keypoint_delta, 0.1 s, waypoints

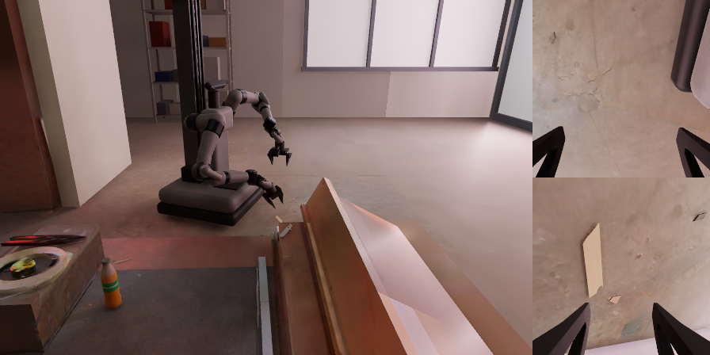R 66 818 1800, 41 90 16, 83 -44 34, 49. L 81 640 1999, 1 100 1, -95 0 32, 89. Camera 915, 0 34 94, 100 0 0

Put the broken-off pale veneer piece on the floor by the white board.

R500501498492503497501501499
